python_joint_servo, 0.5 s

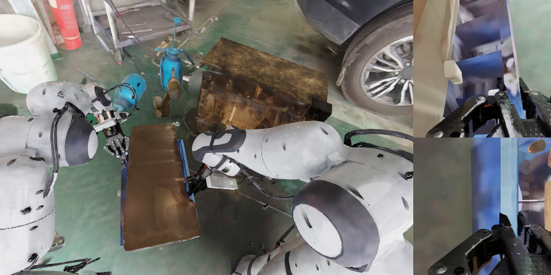R joints 27 1 -6 -151 46 132 -31, 304 -74 104, -34 45 -83, -13 85 51, 14. L joints -7 46 10 -87 -27 80 12, 481 217 90, -73 -37 -58, -14 91 -40, 18. Camera 3 0 920, 58 -16 -80, -9 -99 14
right.servo_j([0.480, 0.012, -0.103, -2.637, 0.796, 2.299, -0.536])
right.gripper.move(0.014)
left.servo_j([-0.114, 0.796, 0.174, -1.525, -0.463, 1.396, 0.212])
left.gripper.move(0.018)

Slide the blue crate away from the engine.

right.servo_j([0.475, 0.017, -0.097, -2.628, 0.776, 2.288, -0.543])
right.gripper.move(0.000)
left.servo_j([-0.104, 0.767, 0.177, -1.578, -0.477, 1.422, 0.210])
left.gripper.move(0.000)
